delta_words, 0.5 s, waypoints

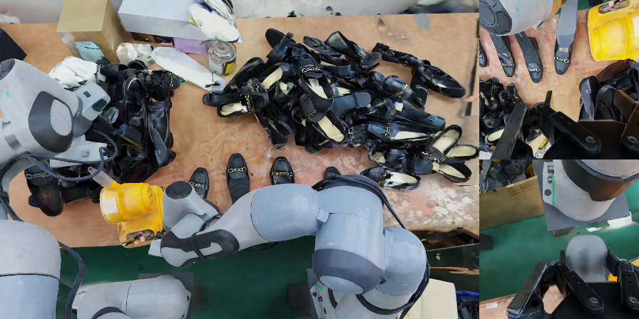R -202 1034 81, -15 91 -39, -98 -10 15, 61. L -299 721 324, 30 95 1, -95 30 -3, 88. Camera 1123, 1 92 38, 100 -1 0

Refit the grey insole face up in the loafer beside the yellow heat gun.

R right 8 up 68 away 10 cw 2 close 40 L right 0 tipaway 0
